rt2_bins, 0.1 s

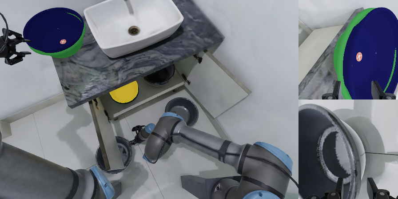R 333 131 -640, -20 54 -82, 28 -77 -58, 38. L 690 498 176, 62 -26 -74, 67 -31 68, 47. Camera 155 4 752, 38 -4 -93, -9 -100 0

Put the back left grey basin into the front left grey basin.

0 127 130 124 128 128 128 143 128 128 128 128 128 128 116
